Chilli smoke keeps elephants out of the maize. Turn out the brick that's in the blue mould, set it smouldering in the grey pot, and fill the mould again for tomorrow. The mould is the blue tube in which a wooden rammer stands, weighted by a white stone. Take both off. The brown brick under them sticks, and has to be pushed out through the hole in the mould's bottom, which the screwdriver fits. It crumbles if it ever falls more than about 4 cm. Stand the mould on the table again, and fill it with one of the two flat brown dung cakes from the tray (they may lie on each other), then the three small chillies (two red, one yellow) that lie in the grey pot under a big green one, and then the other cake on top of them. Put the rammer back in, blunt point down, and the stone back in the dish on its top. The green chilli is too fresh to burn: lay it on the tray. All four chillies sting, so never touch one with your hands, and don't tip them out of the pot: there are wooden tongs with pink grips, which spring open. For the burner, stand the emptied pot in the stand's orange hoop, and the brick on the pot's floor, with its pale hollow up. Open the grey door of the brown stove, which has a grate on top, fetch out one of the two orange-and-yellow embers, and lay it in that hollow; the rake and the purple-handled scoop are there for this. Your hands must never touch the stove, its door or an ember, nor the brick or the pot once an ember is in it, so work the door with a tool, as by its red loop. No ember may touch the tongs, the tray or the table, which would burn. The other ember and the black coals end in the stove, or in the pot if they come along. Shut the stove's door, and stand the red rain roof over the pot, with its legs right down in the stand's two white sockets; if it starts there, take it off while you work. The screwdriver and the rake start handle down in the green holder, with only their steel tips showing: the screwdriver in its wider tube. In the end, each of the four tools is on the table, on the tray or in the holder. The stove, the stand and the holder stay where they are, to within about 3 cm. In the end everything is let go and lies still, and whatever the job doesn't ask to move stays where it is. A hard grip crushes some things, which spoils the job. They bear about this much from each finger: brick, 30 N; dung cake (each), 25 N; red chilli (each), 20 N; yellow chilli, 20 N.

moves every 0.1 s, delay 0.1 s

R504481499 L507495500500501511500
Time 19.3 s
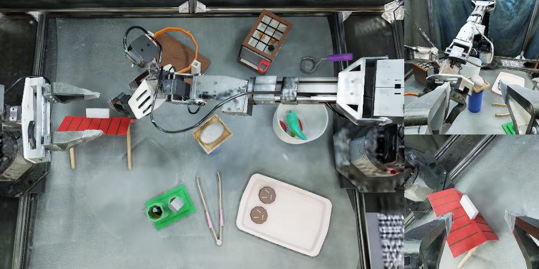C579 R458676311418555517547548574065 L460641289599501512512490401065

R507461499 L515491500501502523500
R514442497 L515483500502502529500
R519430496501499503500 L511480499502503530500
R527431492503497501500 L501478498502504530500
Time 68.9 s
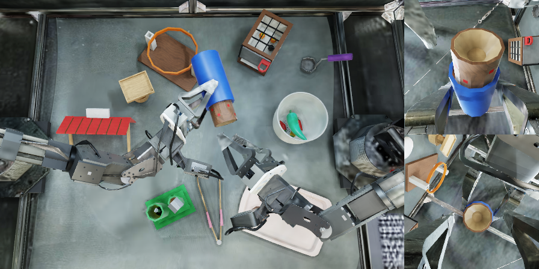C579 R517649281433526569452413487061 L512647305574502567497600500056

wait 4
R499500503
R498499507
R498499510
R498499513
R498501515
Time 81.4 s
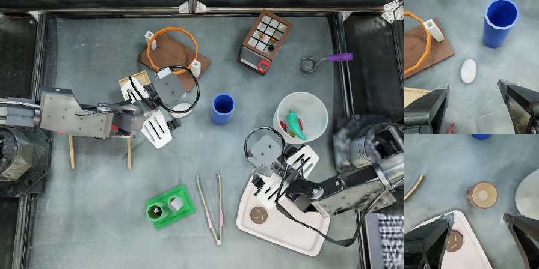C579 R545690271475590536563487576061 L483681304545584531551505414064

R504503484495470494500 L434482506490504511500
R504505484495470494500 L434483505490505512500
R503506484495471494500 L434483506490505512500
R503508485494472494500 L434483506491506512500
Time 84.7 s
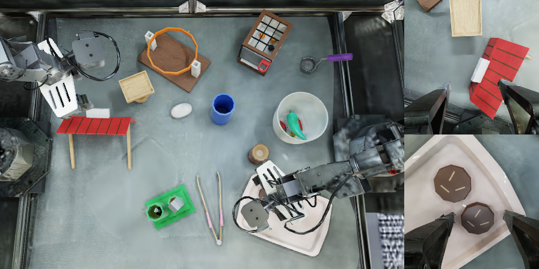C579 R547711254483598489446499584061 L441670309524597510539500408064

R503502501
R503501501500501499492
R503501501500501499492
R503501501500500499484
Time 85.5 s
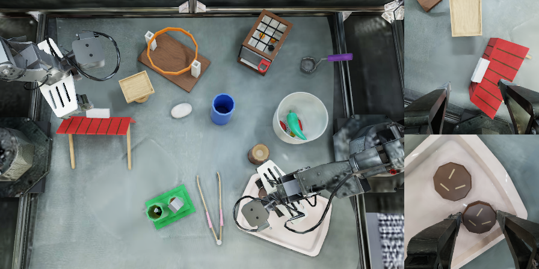C579 R548711254483598489446500584043 L441670309524597510539500408064

R500500500500500500492
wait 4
R500490500
R500480500
R498465501500501501490
R493453501499503502490
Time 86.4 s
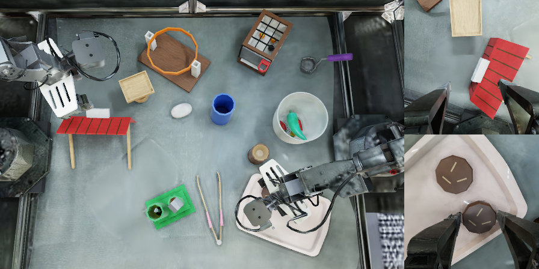C579 R550707255486599490446501584043 L441670309524597510539500408064

R491441501499504503490
R490434503499504503490
R488436510499507502490
R485441517500510502490
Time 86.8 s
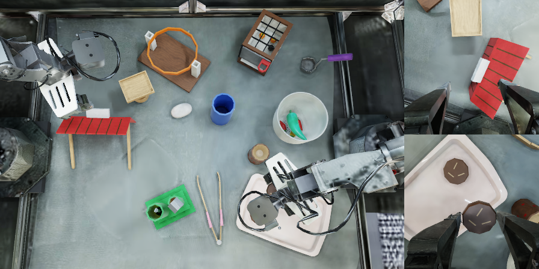C579 R549688256485598491450501587043 L441670309524597510539500408064

R479456530500516502490
R474466539500519503490
R468478550500522503490
R466486555500523503490
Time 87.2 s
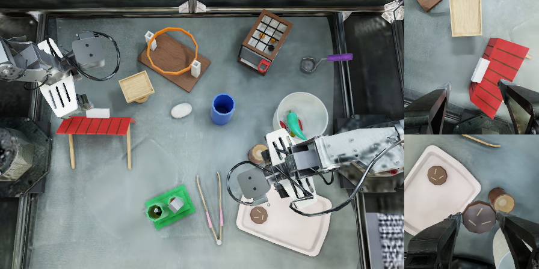C579 R543677267484598494466500594043 L441670309524597510539500408064

R464492559500523502490
R464494559500522502490
R465498558500522502490
R466501557500523502490
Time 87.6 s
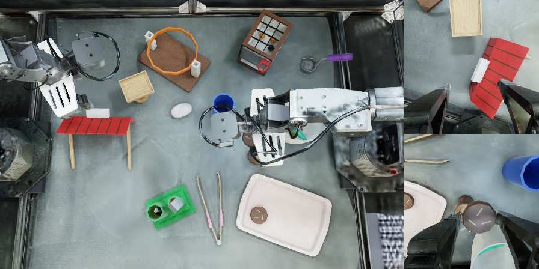C579 R531677290483599499498500600043 L441670309524597510539500408064

R468510552501524502490
R470518549501524503490
R478512530501515503490
R486501514501506503490
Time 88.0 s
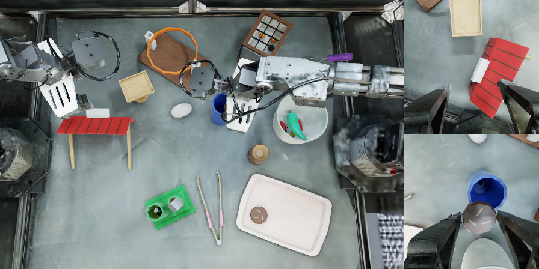C579 R523683305484599503523500597043 L441670309524597510539500408064

R490494504501501503490
R491492501501500503490
R492492501501500503490
R492492501501500503490
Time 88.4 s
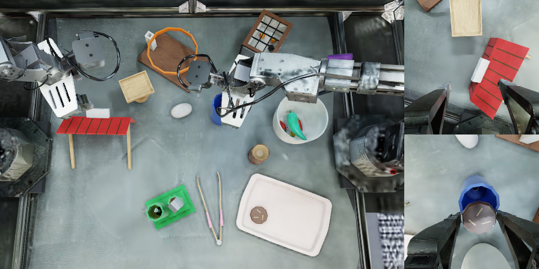C579 R522684307484599504526500597043 L441670309524597510539500408064

R495494500
R496496499
R498497499
R498497499
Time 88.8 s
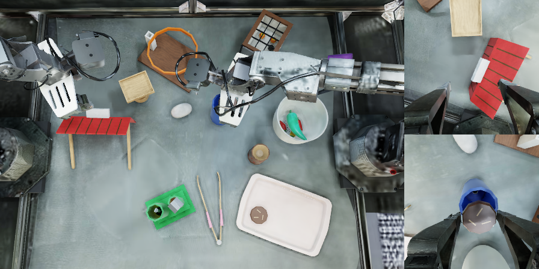C579 R520683307482598505526500596043 L441670309524597510539500408064

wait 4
R499501501
R498504501
R497506502
R497507502
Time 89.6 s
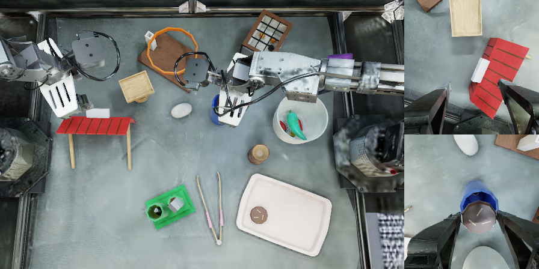C579 R519682307481598505526500597043 L441670309524597510539500408064

R498509502
R498510502
R499509503
R500509502
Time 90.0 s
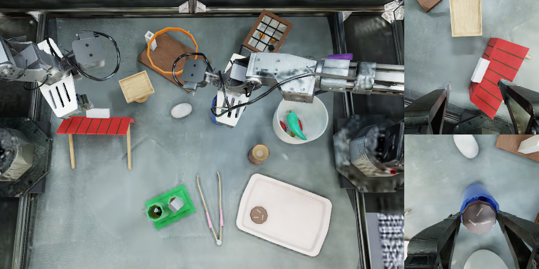C579 R518684308481598505526500597043 L441670309524597510539500408064

R501508501
R501507501
R502506501
R503505501
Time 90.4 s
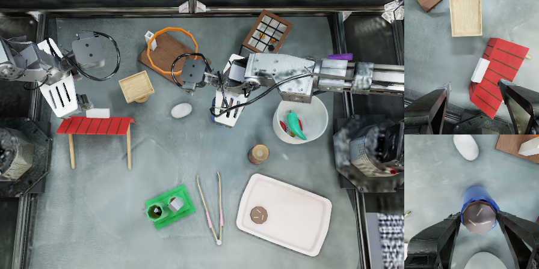C579 R518685308480598505526500597043 L441670309524597510539500408064

R503505502
R503505502
R503505501
R502504501
R502503501
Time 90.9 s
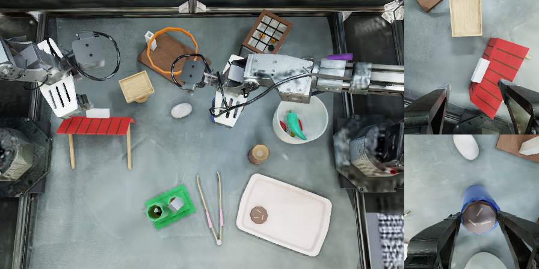C579 R518685308481598505526500597043 L441670309524597510539500408064

R502502500
R502501500
R502502501
hold
hold
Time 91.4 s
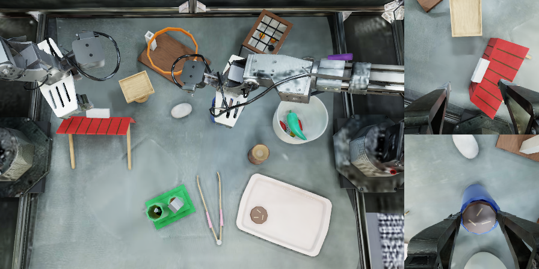C579 R518686308481598505526500597043 L441670309524597510539500408064

hold
hold
R500500499500500500516
R500500500500500500516
R500500500500500500511
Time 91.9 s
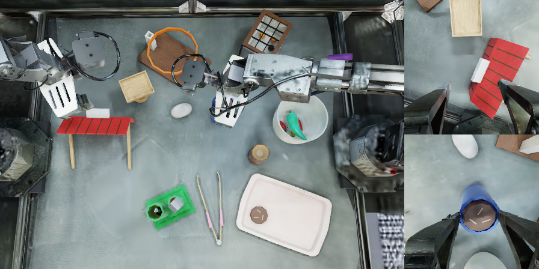C579 R518686308482598505526500597056 L441670309524597510539500408064

hold
hold
hold
hold
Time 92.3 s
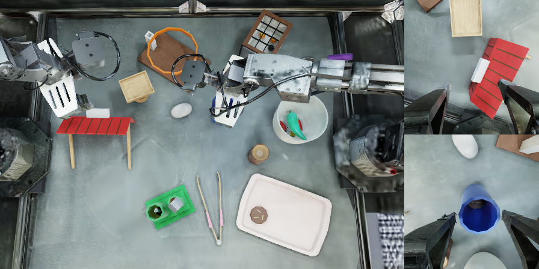C579 R518686308482598505526500597057 L441670309524597510539500408064

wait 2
R500489496501502501500
R499479492502504502500
R497475480505509505500
R494473469508512508500
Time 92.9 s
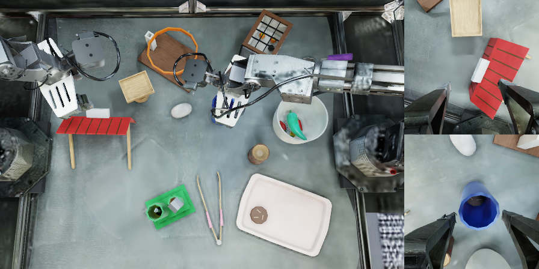C579 R519684307482598507532499595057 L441670309524597510539500408064

R493481455511515510500
R494490447513519511500
R494497444514520512500
R494500444515520512500
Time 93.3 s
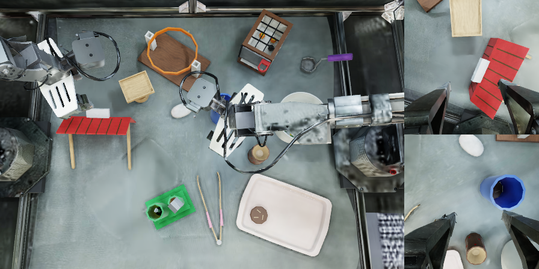C579 R517680289475593526559493581057 L441670309524597510539500408064

R495506445515521511500
R495511447516521510500
R492512445516521511500
R491513445516522512500
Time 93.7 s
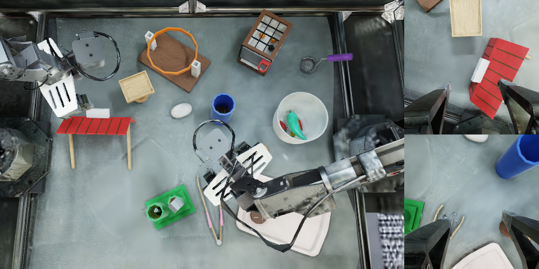C579 R517684272475585546579491561057 L441670309524597510539500408064

R492518445516523512500
R493521444515523512500
R493524443515523512500
R494526443515523512500
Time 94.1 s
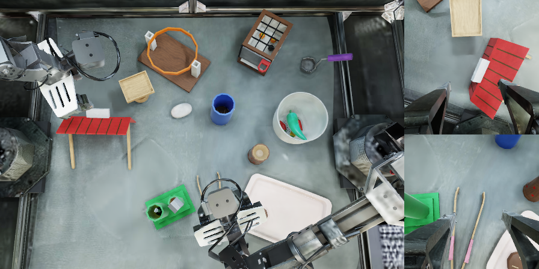C579 R516694252482573566595494532057 L441670309524597510539500408064

R496514463510514508500
R498501482504506505500
R496492495501502503500
R497492499500501503500
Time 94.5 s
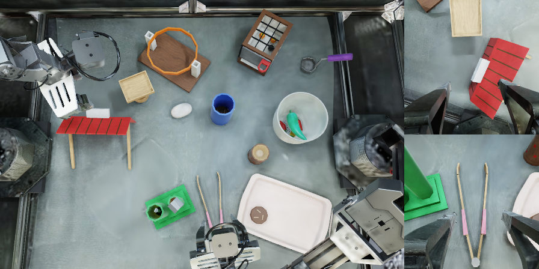C579 R516700240488564576599498517057 L441670309524597510539500408064

R497492499
R497492499
R497493500
R498493500
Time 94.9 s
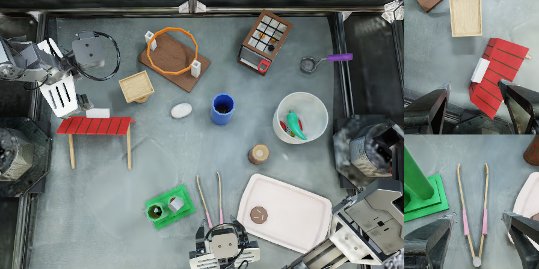C579 R515700240488564576599499516057 L441670309524597510539500408064

R498495500
R499496499
R499496499
R499496500
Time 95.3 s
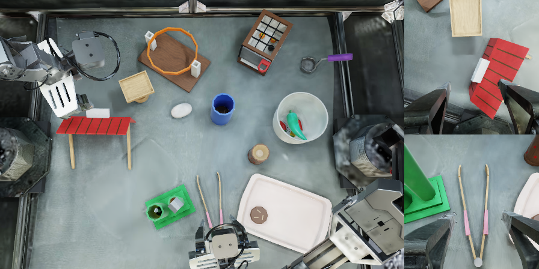C579 R515699240488564576599500516057 L441670309524597510539500408064

R500497500
hold
hold
hold
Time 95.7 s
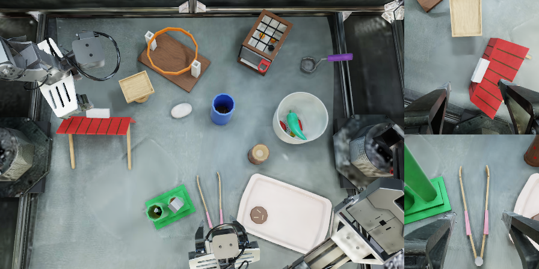C579 R515699240487564576599501516057 L441670309524597510539500408064

hold
R499509505
R498517508
R499522511
R500526513
R502527512502501497500
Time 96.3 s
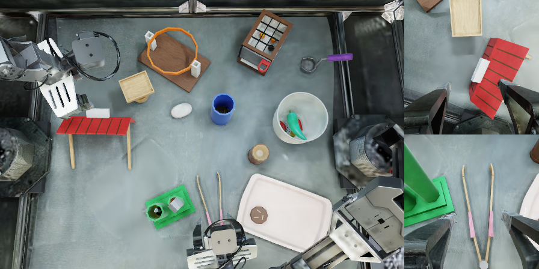C579 R513701242486565575599503516057 L441670309524597510539500408064

R503526511503501497500
R504524510503500497500
R505523510502500497500
R505519507502500497500
